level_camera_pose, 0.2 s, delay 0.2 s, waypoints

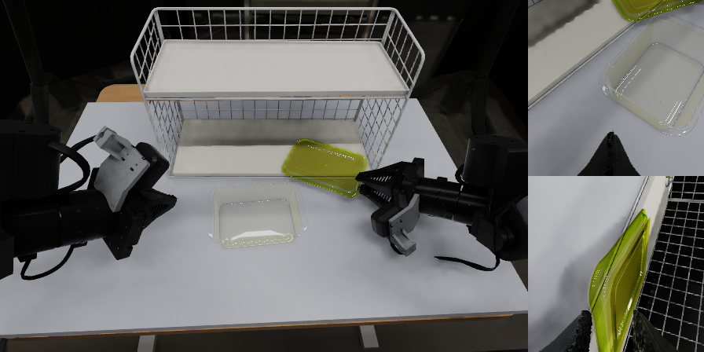R 188 426 328, -75 39 53, -33 -92 21, 28. L -128 365 240, 60 58 55, 68 0 -74, 0. Camera 464, 2 78 63, 100 -2 0
R547606332425539553467408521028 L468591310560558555568500426000

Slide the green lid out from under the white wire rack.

R546610334424542549465409524029 L468591310560558556568500426000
